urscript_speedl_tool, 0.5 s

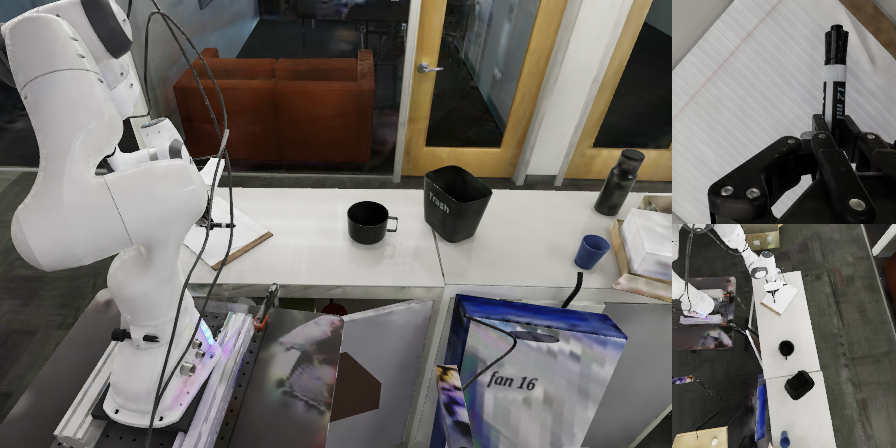R -382 846 1010, 23 97 0, 0 -1 -100, 17. Camera 912, 0 64 77, 100 0 0

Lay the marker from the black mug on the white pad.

speedl(in_tool([-0.017, 0.000, 0.046, 0.01, 0.01, -0.02]), a=5)
rq_move(254)
